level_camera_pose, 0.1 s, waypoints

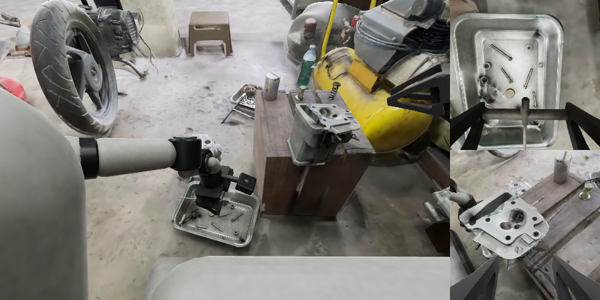R 320 238 357, -71 55 44, 61 15 78, 49. L -16 555 322, 19 98 -9, -30 -3 -95, 75. Base. Camera 723, 0 73 68, 100 1 0
R580559339429555544561515578049 L496639331519598491470497405075 B500500500

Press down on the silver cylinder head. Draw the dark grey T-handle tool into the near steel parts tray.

R580560339429556544561515578050 L496639331519598491470497405064 B500500499
